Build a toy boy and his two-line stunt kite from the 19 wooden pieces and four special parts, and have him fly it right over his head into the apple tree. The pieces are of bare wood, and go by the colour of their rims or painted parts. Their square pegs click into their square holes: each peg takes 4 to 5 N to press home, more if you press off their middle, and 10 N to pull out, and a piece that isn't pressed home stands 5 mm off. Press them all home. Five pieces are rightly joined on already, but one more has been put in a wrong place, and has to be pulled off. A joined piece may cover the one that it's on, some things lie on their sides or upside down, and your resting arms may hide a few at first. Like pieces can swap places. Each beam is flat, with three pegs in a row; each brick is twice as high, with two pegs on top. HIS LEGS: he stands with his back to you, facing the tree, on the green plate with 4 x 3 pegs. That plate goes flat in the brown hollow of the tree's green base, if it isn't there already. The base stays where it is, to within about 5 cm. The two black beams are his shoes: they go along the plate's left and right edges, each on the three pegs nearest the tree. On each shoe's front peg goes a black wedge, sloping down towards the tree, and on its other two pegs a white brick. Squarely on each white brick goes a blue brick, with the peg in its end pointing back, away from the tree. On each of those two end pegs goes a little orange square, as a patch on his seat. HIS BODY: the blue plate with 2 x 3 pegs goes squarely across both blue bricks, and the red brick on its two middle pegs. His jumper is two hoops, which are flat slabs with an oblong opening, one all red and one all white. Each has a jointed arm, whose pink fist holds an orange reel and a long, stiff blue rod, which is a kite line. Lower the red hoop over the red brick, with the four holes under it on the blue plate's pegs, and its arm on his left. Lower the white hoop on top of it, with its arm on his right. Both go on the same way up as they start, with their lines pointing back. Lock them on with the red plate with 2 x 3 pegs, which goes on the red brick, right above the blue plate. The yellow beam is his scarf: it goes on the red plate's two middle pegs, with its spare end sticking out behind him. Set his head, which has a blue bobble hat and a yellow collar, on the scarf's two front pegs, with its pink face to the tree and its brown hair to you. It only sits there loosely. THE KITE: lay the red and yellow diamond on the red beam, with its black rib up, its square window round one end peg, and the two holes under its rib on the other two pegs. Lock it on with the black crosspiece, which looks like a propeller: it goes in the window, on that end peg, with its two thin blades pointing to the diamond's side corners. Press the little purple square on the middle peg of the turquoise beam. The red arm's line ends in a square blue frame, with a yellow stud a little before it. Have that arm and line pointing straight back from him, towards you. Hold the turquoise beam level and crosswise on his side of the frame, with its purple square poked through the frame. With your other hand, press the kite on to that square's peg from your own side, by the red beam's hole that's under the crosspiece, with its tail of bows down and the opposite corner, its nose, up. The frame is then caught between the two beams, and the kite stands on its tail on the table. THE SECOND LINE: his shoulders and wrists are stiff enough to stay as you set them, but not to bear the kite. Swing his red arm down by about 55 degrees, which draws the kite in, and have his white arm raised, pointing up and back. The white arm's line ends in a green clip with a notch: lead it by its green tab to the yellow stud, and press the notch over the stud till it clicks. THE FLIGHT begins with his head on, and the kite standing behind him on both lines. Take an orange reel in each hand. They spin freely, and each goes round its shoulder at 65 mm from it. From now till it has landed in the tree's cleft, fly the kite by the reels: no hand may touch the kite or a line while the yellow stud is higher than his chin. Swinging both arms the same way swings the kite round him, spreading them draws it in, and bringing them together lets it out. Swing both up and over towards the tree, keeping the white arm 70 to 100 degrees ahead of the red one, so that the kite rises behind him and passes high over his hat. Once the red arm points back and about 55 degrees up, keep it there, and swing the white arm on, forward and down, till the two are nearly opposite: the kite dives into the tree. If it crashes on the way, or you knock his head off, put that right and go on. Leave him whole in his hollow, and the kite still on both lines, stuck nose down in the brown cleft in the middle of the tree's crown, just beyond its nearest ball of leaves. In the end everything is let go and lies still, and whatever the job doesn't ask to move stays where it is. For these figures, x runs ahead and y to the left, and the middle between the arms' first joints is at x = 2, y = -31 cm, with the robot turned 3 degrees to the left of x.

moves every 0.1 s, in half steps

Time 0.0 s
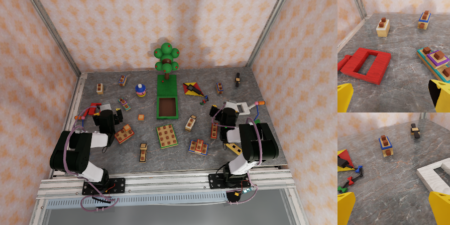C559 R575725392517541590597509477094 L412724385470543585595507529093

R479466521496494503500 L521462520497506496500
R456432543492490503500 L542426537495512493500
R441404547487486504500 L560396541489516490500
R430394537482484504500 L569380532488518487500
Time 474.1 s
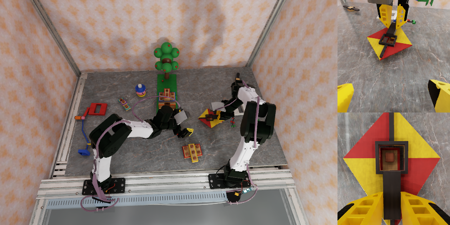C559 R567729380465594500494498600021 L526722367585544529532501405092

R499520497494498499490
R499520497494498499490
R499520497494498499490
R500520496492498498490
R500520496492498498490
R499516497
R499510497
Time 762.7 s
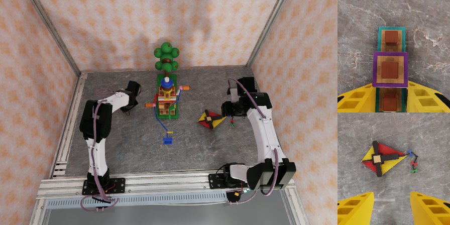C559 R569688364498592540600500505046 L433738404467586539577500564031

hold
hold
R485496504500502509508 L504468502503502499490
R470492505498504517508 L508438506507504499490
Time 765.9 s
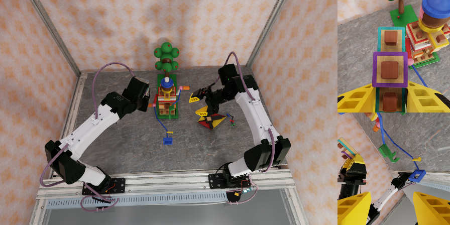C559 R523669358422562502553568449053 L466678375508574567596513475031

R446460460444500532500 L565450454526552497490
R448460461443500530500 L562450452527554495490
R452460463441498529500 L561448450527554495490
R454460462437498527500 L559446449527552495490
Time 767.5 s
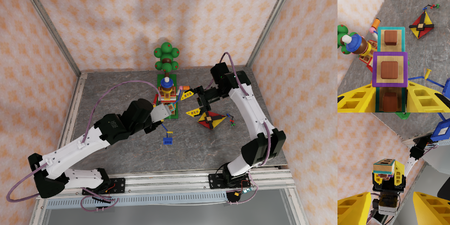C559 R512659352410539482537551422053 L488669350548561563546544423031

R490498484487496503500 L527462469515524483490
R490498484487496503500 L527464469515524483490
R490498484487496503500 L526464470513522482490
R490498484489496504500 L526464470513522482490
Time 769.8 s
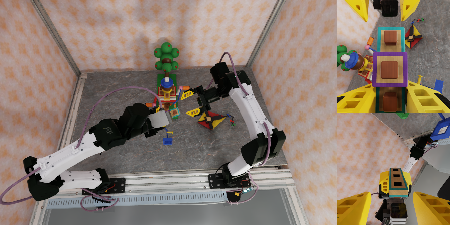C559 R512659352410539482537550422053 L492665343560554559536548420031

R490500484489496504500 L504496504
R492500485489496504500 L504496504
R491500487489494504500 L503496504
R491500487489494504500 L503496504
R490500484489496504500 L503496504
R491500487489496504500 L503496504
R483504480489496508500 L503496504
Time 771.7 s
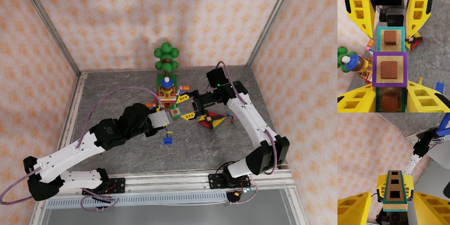C559 R507661349407534483533548419053 L492665344561552559536548420031

R493498479495494506500
R493498479495494506500
R493498479495494506500
R493498479496494507500
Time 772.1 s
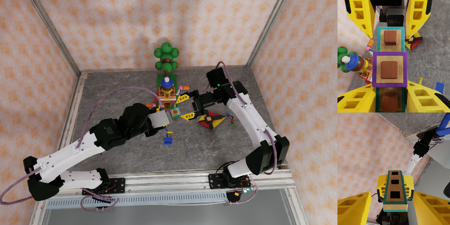C559 R507662350407533483532548419053 L492665344561552559536548420031

R494498477497494505500
R494496477497494505500
R494496477497494505500
R495496479497494505500
R495496479497494505500
R495496479497494505500
R495496479497494505500
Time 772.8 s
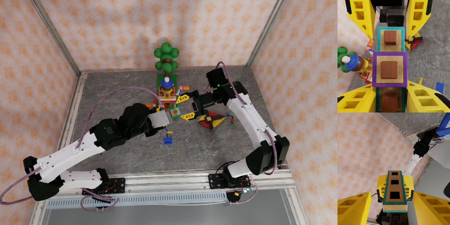C559 R507662349407533483532548419053 L492665344561552559536548420031

R495496479497494505500
R496496482497494505500
R497496487496496503500
R498498495
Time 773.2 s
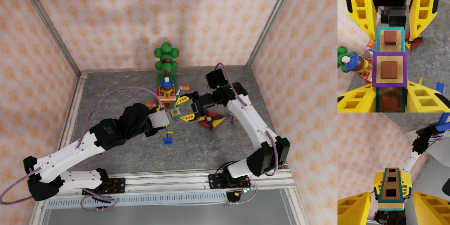C559 R506661347407531480533548419053 L492665344561552559536548420031

R498500495
R498500495
R498500495
R499500497
hold
R491502496
R483504494
R479506494
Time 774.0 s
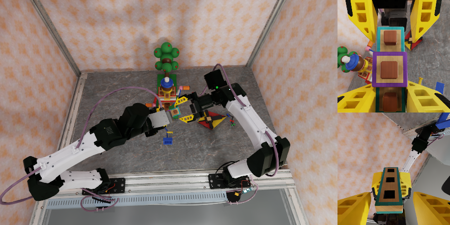C559 R504661346407531479534547419053 L492665344561552559536548420031

R477506497503502499500
R477506502
R479508505504504497500
R482508509504506496500
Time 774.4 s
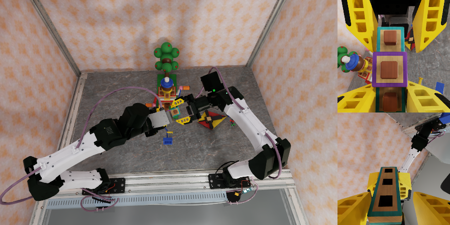C559 R501661344407529477535548419053 L492665344561552559536548420031

R483510512504506496500
R482512509504506496500
R484512510504506496500
R488508510504506496500
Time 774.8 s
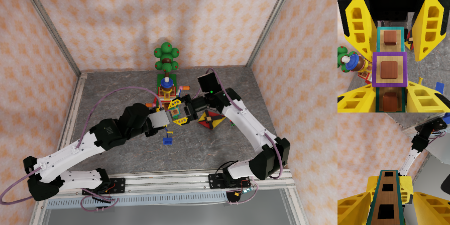C559 R499662344407530477536547419053 L492665344561552559536548420031

R494506513504506496500
R496506512504506496500
R499506511504506496500
R499506511504506496500
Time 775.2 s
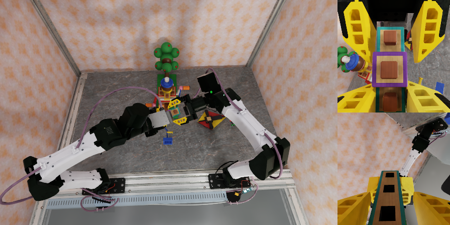C559 R498662344407530477535547419053 L492665344561552559536548420031

R499506511504506496500
R497506510504506496500
R498506508504504496500
R498506508504504497500
R500506509504504497500
R500506509504504497500
R500506509504504497500
R500506509504504497500
R500506509504504497500
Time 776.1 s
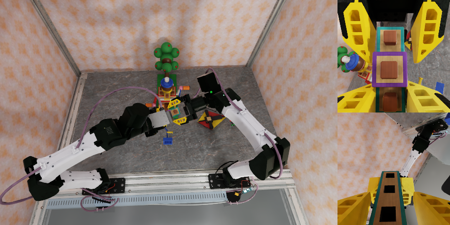C559 R498662344407531478535548419053 L492665344561552559536548420031

R498506508504504497500
R499506506
R500504504
hold
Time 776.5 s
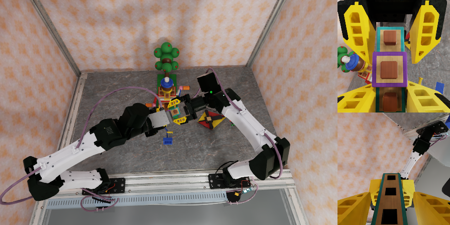C559 R498663345407531479535548419053 L492665344561552559536548420031

hold
hold
R499502502501502498460
R499500502501502498460
R500500500501500498467
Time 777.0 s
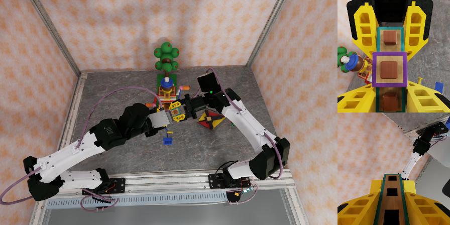C559 R498663345407532480534548419031 L493665343562552559536548420031

R500500500501500498471
R500500500500500500471
R500500500500500500471
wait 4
L500500500500500500517
L500500500500500500517
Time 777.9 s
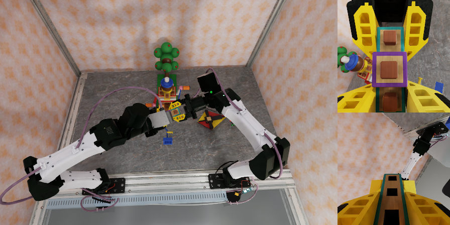C559 R498663345407532480534548419031 L493665343562552559536548420038

L500500500500500500515
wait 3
L493492492
L483486485
L475480479
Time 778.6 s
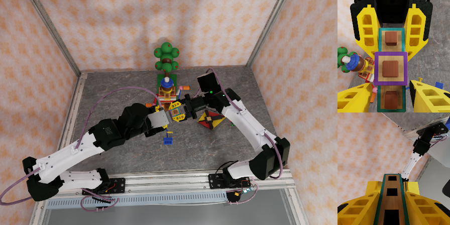C559 R498663345407532480534548419031 L492664343562551559537548420046

L467478472
L466480470
L463482471499498506500
L463486471498496508500
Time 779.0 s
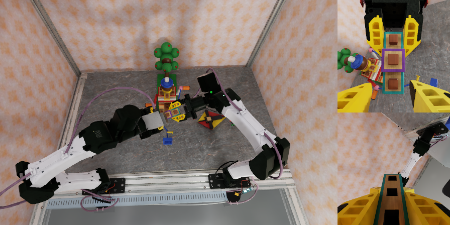C559 R498663345407532480534548419031 L489659339564549559537548420046

L462490472497496510500
L469498482497496510500
L476504490497496510500
L484510496497496510500
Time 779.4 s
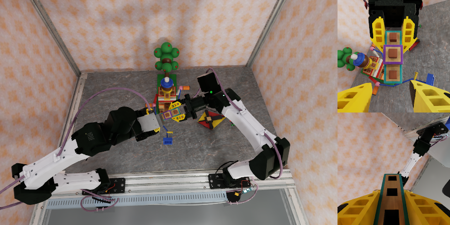C559 R498663345407532480534548419031 L485657336564549559537548420046

L488510496498496508500
L490508497498498508500
L490506497499498506500
L490506497499498506500
L490506497499498506500
L490506497499498506500
L490506497499498506500
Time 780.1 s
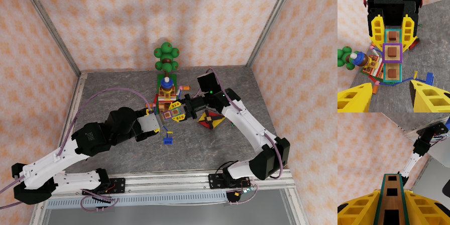C559 R498663345407532480534548419031 L485657336563550559537548420046

L490506497499498506500
L492504498499498506500
L494502499
hold
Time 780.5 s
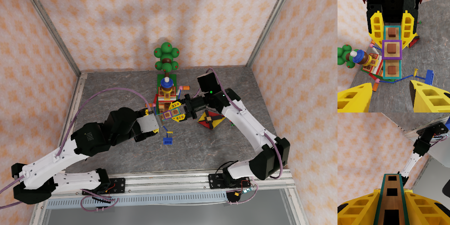C559 R498663345407532480534548419031 L484657336562552559536548420046

hold
hold
hold
hold
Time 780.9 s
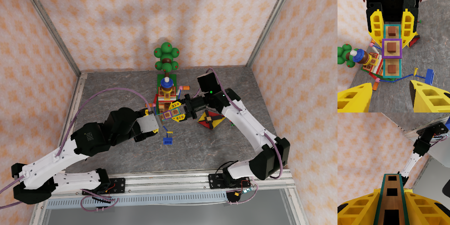C559 R498663345407532480534548419031 L484658336561552559536548420046

hold
R502496501508500502490 L495490502505504494507
R504494500514498503490 L487480503509508487507
R506490501522496504490 L483470503514510480500
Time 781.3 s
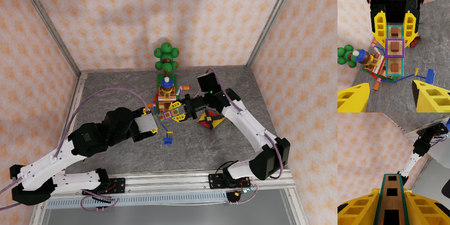C559 R498663345407532480534549420031 L483656335562550560537548421052

R508488502528496507490 L485468504518514478500
R511488505535494506490 L491470504525520477500
R512488508543492508490 L495468506532526476500
R512492513547492508490 L495464502538530477500
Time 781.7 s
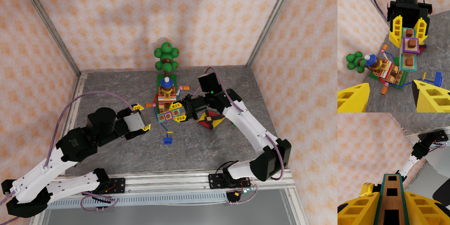C559 R498662345407532480536561429031 L477651337569538562541551424052

R515490514549492509490 L496454494546532476500
R516490517551492510490 L496450485551532478500
R517488515551492510490 L496452480554532482500
R516488512551492510490 L494456477558530486500
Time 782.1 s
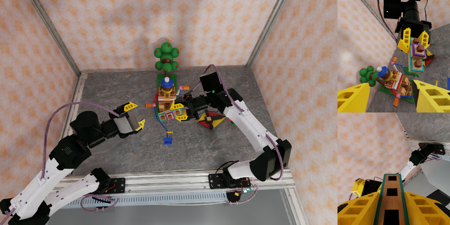C559 R499662346407531482536576446031 L472645336577518561541560431052

R516486512553492511490 L493460474559528489500
R513480513554492513490 L493466470559526494500
R508474515555494516490 L492468467561524495500
R502470519555494520490 L492474462563522500500
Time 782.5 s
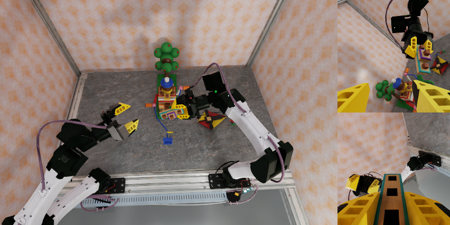C559 R501660347406530486533589469031 L467639332582496557540575448052

R498468521553494524490 L492484462562520502500
R497468523552494526490 L492488458562518506500
R496464525552494526490 L493492456561516508500
R496464525552494526490 L503496468559518512500
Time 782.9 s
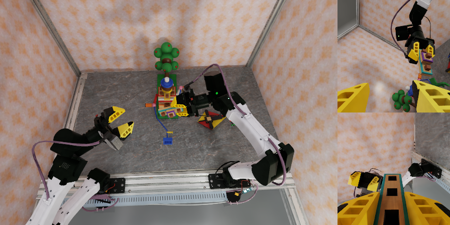C559 R500657349404523488525596489031 L464636327585482549537587468052

R496466525552494526490 L511502483556518512500
R497470523551494523490 L529496514551524514500
R498470521551494523490 L546490538548532515500
R500472518540496518490 L554498563546536516500
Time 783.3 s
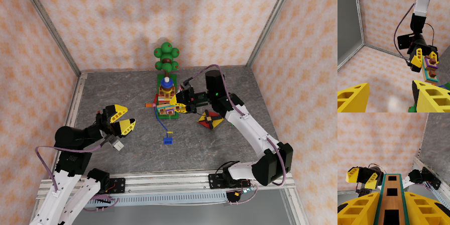C559 R498655351402517488517598507031 L466634328590477538531594483053

R502480514529498514490 L554508567546536516500
R504484513520500510490 L543512553553536515500
R505488512514500507490 L535514538561536512500
R506490510512502504490 L525526530561534512500
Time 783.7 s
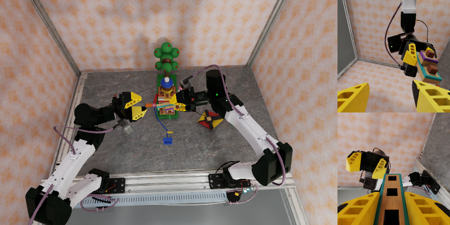C559 R498654352402514488512598515031 L476639343596481519521597490053

R506492510510502503490 L518538527556530512500
R506492510510502503490 L510538516550526512500
R506492510507502504490 L503536508544522511500
R506492510507502504490 L499534506536516509500
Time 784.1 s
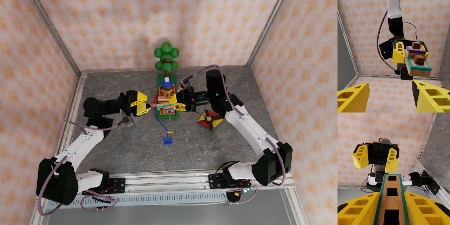C559 R498654352402514488512598516031 L479646348599484503516599505053

R506492510507502504490 L496536507529512510500
R506492510507502504490 L497536510522510509500
R505492512507504504490 L496534513517508506500
R505492512507504504490 L496534516513506506500
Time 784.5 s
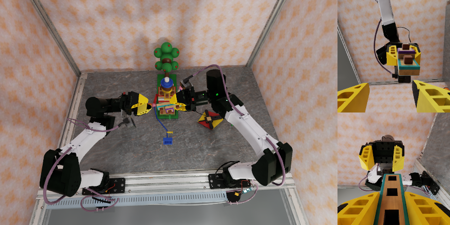C559 R498653352402513488511598517031 L480650349599487494514598516053

R504494509505502503490 L495534515510504507500
R505496507 L496530513508504506500
R505496507 L496530516506502505500
R505496507 L496532518504502504500
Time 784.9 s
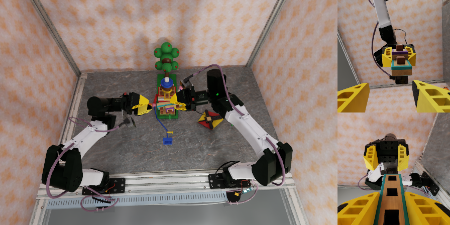C559 R498653352402513488511598518031 L480652349599489491512597520053

R504496506 L495528515
R504496506 L494522513
R504496506 L494520513
R504496506 L494520513
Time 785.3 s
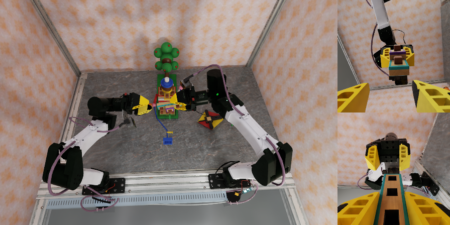C559 R498653352402513488511598518031 L480653349599489490513597522053

R504498506 L495520515
R502496505 L495520515
R501498503 L495522515
L495520515
L495520515
L495522515
L495520515
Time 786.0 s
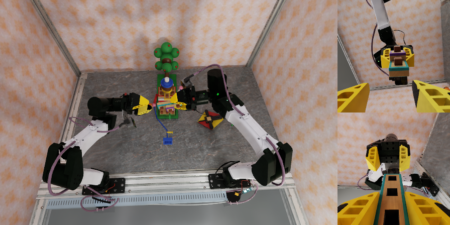C559 R499653353401513489510598518031 L480653349599489490513597522053

L495520515
L495520515
L495520515
L504520515
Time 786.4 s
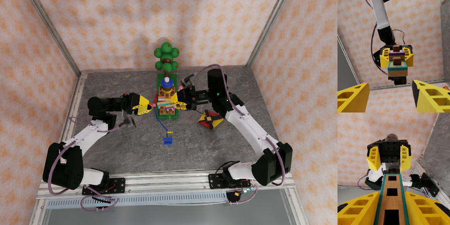C559 R499653353401512489510598519031 L480653350599490491512597522053

L513516515
L518510509
L515508510494500504500
L519508507492498503500
